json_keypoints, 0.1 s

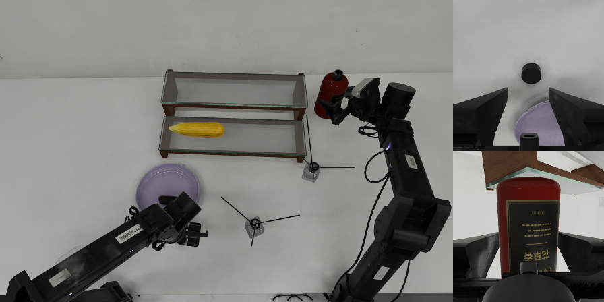R 539 -297 208, 68 67 -29, -68 73 9, 69. L 176 138 54, 12 -3 -99, 9 100 -2, 52. Camera -10 -7 906, 47 1 -88, -1 -100 -2
{"right": {"points": [456.6, -377.2, 242.8, 569.0, -329.1, 204.5, 508.2, -264.1, 212.3]}, "left": {"points": [161.0, 142.4, 172.5, 179.3, 174.3, 52.7, 172.5, 102.4, 54.3]}}

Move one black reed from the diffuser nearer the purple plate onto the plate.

{"right": {"points": [436.8, -415.2, 203.2, 545.7, -368.1, 173.2, 518.2, -328.4, 174.5]}, "left": {"points": [146.5, 141.4, 179.9, 180.2, 146.6, 62.8, 174.9, 103.5, 67.6]}}
